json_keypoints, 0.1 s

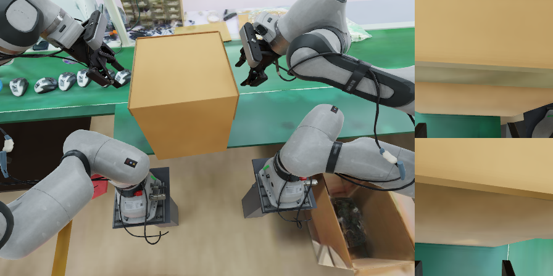R 266 -127 356, 15 45 -88, 96 13 23, 72. L 256 276 398, -8 -47 -88, -100 2 8, 72. Camera -259 38 965, 43 -4 -90, -9 -100 0
{"right": {"points": [248.2, -181.3, 461.6, 222.2, -133.3, 345.3, 310.6, -121.5, 366.6]}, "left": {"points": [265.3, 331.6, 503.3, 210.3, 276.5, 401.1, 301.9, 274.7, 394.1]}}

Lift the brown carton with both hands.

{"right": {"points": [247.9, -181.5, 461.8, 222.1, -133.5, 345.5, 310.3, -121.8, 366.8]}, "left": {"points": [262.6, 334.6, 481.7, 208.4, 280.4, 378.5, 300.0, 277.0, 373.1]}}
